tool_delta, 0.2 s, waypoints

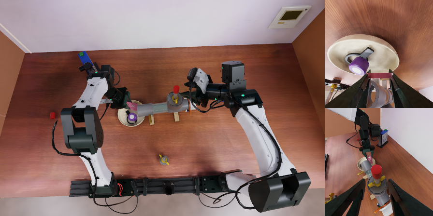R 80 626 309, -81 49 32, 37 1 93, 41. L -174 844 334, 41 91 -6, 14 0 99, 35. Camera 903, -1 94 35, 100 1 0

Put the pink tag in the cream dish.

R500500500500500500501 L499495513501499498521
